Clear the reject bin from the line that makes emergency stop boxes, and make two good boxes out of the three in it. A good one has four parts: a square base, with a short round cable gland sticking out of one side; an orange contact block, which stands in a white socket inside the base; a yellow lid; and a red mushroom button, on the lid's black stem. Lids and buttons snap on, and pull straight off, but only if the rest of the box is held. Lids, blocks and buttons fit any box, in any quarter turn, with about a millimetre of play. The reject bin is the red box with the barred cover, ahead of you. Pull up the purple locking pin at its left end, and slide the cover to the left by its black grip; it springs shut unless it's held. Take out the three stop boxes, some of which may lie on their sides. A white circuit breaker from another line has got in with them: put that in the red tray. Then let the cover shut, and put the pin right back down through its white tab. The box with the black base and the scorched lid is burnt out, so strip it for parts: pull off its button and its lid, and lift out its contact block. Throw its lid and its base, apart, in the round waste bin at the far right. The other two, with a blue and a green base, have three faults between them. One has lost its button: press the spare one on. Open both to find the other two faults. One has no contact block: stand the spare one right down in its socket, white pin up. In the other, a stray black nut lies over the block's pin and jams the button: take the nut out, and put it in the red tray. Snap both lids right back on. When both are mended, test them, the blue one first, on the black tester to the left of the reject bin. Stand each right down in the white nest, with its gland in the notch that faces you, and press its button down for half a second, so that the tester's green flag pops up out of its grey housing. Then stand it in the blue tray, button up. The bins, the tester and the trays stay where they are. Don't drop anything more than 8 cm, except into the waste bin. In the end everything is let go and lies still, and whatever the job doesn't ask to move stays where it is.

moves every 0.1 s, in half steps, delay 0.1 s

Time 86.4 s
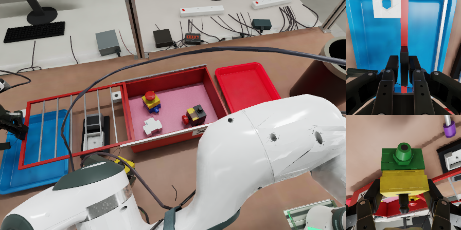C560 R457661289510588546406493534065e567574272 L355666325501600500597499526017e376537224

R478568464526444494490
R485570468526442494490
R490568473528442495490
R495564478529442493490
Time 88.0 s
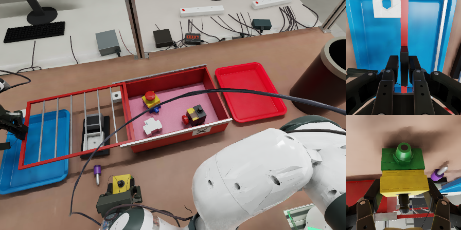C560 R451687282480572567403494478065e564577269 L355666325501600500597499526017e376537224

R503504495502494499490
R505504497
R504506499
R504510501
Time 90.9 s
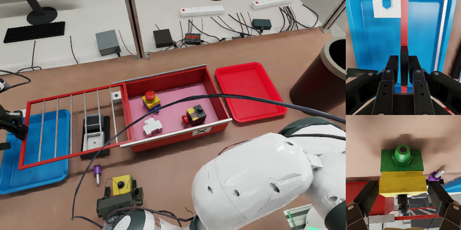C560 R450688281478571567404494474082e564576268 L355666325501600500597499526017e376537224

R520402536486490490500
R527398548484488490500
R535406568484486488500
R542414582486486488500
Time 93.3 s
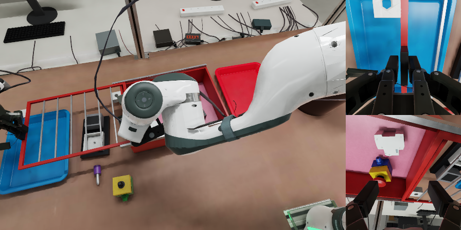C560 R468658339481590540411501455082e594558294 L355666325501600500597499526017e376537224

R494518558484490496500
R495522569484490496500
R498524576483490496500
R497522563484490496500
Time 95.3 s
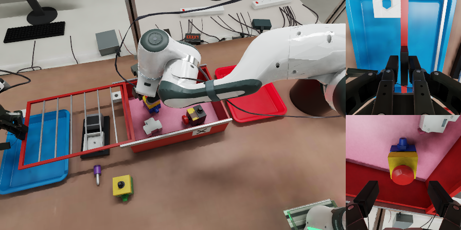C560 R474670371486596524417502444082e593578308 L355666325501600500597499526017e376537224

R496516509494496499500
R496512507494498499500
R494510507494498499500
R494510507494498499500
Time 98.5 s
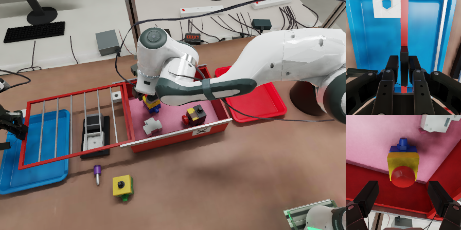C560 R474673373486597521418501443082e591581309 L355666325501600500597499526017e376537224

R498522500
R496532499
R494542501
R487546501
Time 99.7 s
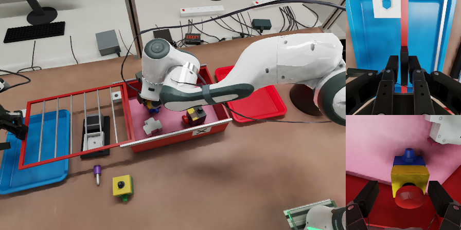C560 R477683372488597520418502443082e591584310 L355666325501600500597499526017e376537224

R472532505502502507500
R472528505502502507500
R472524505505502505500
R472518505505500505500
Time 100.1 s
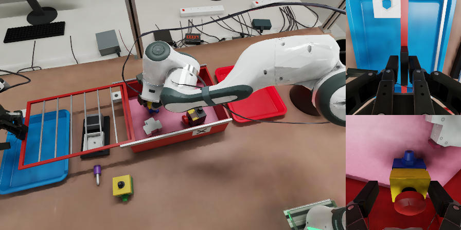C560 R477685372488597519418501443082e591585310 L355666325501600500597499526017e376537224

R470516505505500505500
R471514507505500505500
R471514507505500505500
R475514510505502505500
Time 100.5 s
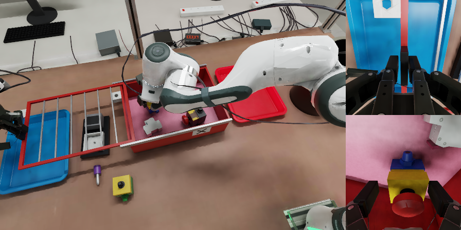C560 R476686372488597519418501442082e591585310 L355666325501600500597499526017e376537224

R481512510
R487506511
R491500510
R496496507
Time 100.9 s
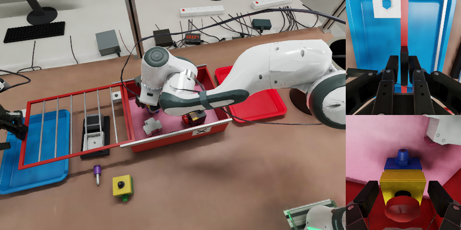C560 R474688372486597521418500443082e590587310 L355666325501600500597499526017e376537224

R499494504
R502496499
R503498497
R503500497
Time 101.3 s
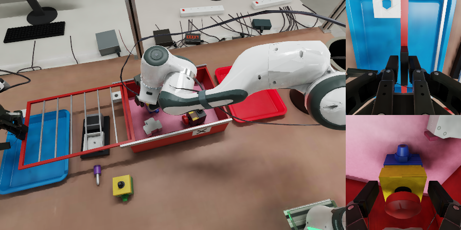C560 R473687373485597522417500444082e589588310 L355666325501600500597499526017e376537224

R503500497
R505500497
R505500497
R505500497
R505500497
R505500497
R505500497
R505500497
R505500497
R503498497
hold
R503498497498498500460
R502498499498498500460
R502498499498498500460
R500498498500498500460
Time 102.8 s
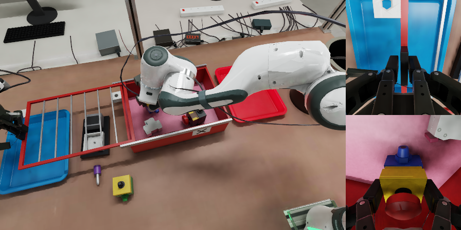C560 R473687373486597521418501443065e589588310 L355666325501600500597499526017e376537224

R500498498500500500460
R500498498500500500460
R500498498500500500460
hold
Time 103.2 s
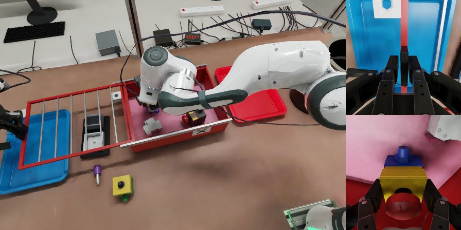C560 R473687373486597521418501443063e589588310 L355666325501600500597499526017e376537224

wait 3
R500478498
R500458498
R504430476500502500490
R507408456500504500490
R513396431500508500490
R520394412498514500490
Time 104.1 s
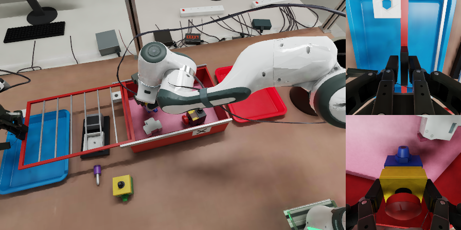C560 R472680369485597521418501442063e590583309 L355666325501600500597499526017e376537224

R526402403498516500490
R528408402498516500490
R530416404500516500490
R529420408500516500490
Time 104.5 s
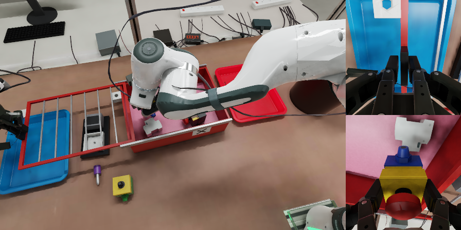C560 R472666355487597522416501446063e594570304 L355666325501600500597499526017e376537224

R528422410500518500490
R524424409500518502490
R521428415500518502490
R520432418500516502490
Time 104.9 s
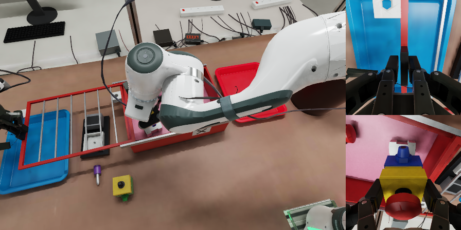C560 R475657340489597523413501450063e597560298 L355666325501600500597499526017e376537224

R516444442500514502490
R514448444499514504490
R511448439499516504490
R508456452499514506490
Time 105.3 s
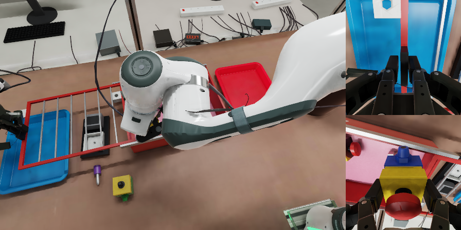C560 R477651328490597523412503453063e599553292 L355666325501600500597499526017e376537224

R508456444499516506490
R508454436499516506490
R505460454499514504490
R503462445501514504490
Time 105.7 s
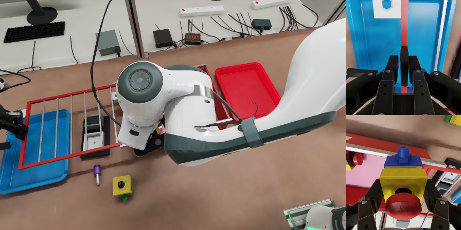C560 R478648318491597523410502457063e600549288 L355666325501600500597499526017e376537224

R503466437501516504490
R501480422501518506490
R501490412501518506490
R497486437501514506490
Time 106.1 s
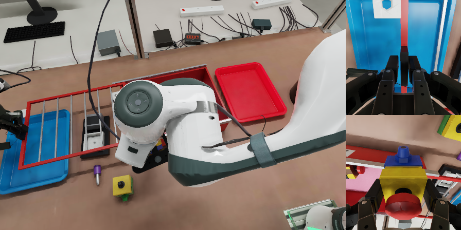C560 R480648308493597523408503461063e601546284 L355666325501600500597499526017e376537224

R495500445501514506490
R490514450500514508490
R486516457500514508490
R481532460500514510490
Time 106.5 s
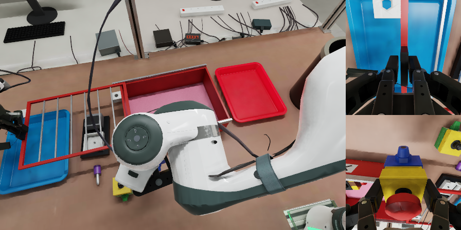C560 R483653298496597524407505465063e600545281 L355666325501600500597499526017e376537224

R475544467501514511490
R471534483503510513490
R466546486503510513490
R462558487501512513490
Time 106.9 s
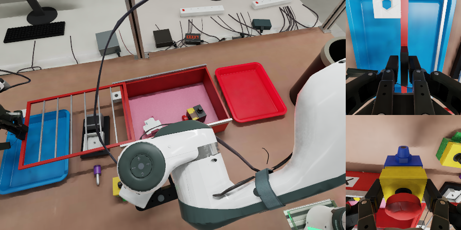C560 R486661292497597524405505469063e598546280 L355666325501600500597499526017e376537224

R460572488499512512490
R456584485498512510490
R456586485498512510490
R453580489497512512490
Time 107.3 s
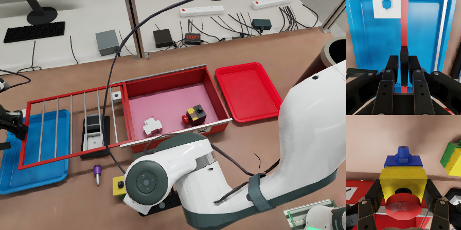C560 R487672289498597526404505474063e595549281 L355666325501600500597499526017e376537224

R453562490497510512490
R451548496497508512490
R451534500500508510490
R448526502500506510490
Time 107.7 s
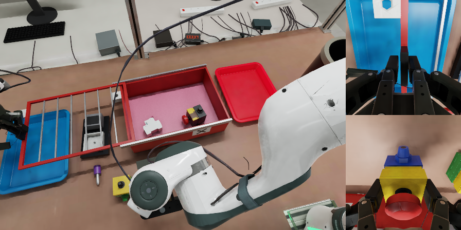C560 R487683287499597525403505477063e590553284 L355666325501600500597499526017e376537224

R448520502499506512490
R446512503499506512490
R448510504499504512490
R447512506501504511490
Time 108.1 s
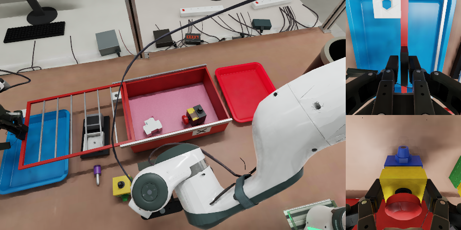C560 R487687287499597525403505478063e588555284 L355666325501600500597499526017e376537224

R448508504501504511490
R448512504500504510490
R448514502500504510490
R448512504499504512490
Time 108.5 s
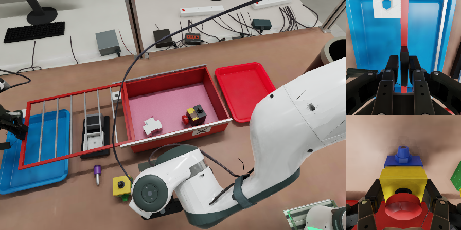C560 R488689287500597525403505478063e588556285 L355666325501600500597499526017e376537224

R448508504499504512490
R448504504500504510490
R450500504500504510490
R450500504500504510490
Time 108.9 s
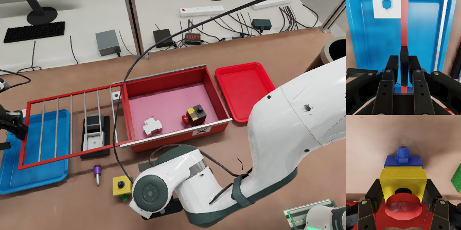C560 R487690287499597525403505478063e587557285 L355666325501600500597499526017e376537224

R450500504500504510490
R456502504500504508490
R468502503501502506490
R481500502
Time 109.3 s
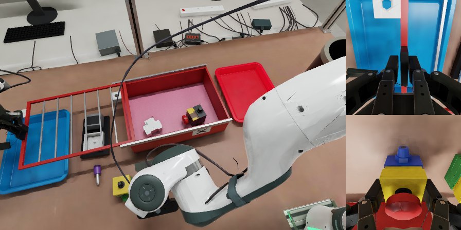C560 R482690288496597525402502479063e585558285 L355666325501600500597499526017e376537224

R494498501
hold
R506498501
R506498501
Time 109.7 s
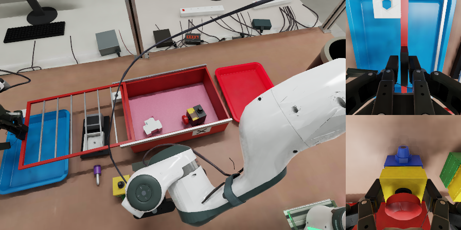C560 R480690288495597525402500480063e584559285 L355666325501600500597499526017e376537224

R506498501
R506498501
R506498501
R506498501
R506498499
R506498499
R506498499
R506498499
R506498499
R506498499
R506498501
R506498499
R506498499
R506498501
R504498501
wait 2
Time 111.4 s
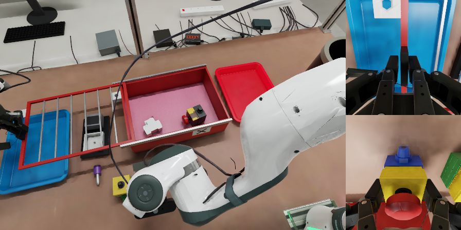C560 R481690288495597525402500479063e585559285 L355666325501600500597499526017e376537224

hold
hold
R500498500500500500520
R500498500500500500520
R500498500500500500520
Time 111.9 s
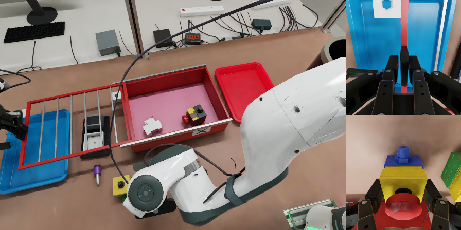C560 R481690288495597525402500479066e585559285 L355666325501600500597499526017e376537224

R500500500498500500513
hold
R501504496
R501504496
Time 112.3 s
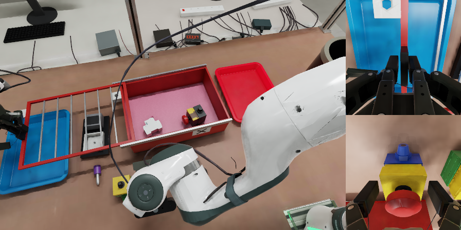C560 R481689288495596526402500480082e585559285 L355666325501600500597499526017e376537224

R499504494
R499504496
R499504496
R499504498
R499504498
R500484498498502500500
R500466498499506498500
R505440505501520496500
R511416515506534493500
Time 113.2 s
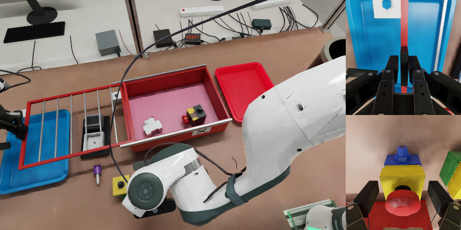C560 R481688287495597524402500481082e586558285 L355666325501600500597499526017e376537224

R514400528509544490500
R514392534511550490500
R520394546511554490500
R527398556509554490500
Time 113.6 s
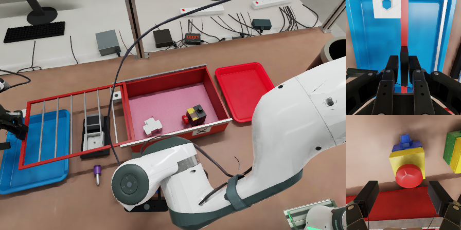C560 R484676291505597526400504501082e588554282 L355666325501600500597499526017e376537224

R534416564506552491500
R536430571506548491500
R535448568504542493500
R538460571502542492500
